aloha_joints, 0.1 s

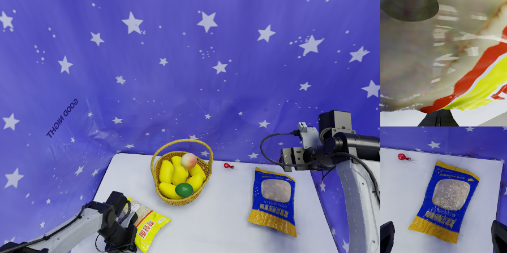R joints -13 78 99 -84 -5 -11, 279 -356 307, 46 -1 -89, -1 -100 1, 98. L joints -15 76 31 -52 26 -16, 119 200 24, -22 -39 -89, 8 -92 38, 0. Camera -71 3 842, 70 -3 -71, -4 -100 0
[-0.268, 1.326, 0.546, -0.916, 0.452, -0.278, 0.00, -0.221, 1.358, 1.724, -1.463, -0.088, -0.187, 1.00]

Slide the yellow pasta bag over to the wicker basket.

[-0.273, 1.344, 0.561, -0.899, 0.452, -0.285, 0.00, -0.221, 1.358, 1.724, -1.463, -0.088, -0.187, 1.00]
